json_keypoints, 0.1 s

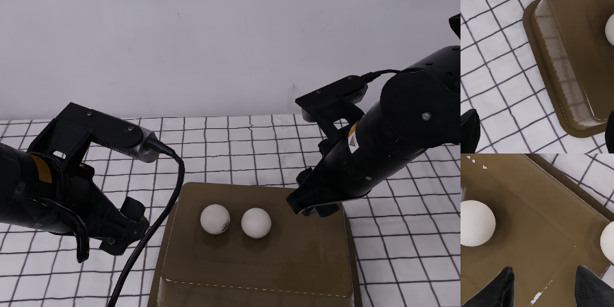R 305 -78 168, 27 20 -94, 55 -83 -2, 36. L 266 169 190, 42 -20 -89, -44 -90 0, 80. Camera 18 23 549, 69 2 -73, 0 -100 -2
{"right": {"points": [272.2, -102.3, 281.0, 289.4, -54.8, 168.5, 320.4, -101.9, 167.6]}, "left": {"points": [216.0, 193.4, 296.2, 244.0, 124.3, 189.8, 288.2, 213.5, 190.0]}}

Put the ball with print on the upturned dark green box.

{"right": {"points": [281.3, -112.2, 280.6, 298.8, -65.5, 167.7, 329.7, -114.4, 167.1]}, "left": {"points": [216.0, 193.4, 296.2, 243.9, 124.1, 189.8, 288.3, 213.6, 190.0]}}
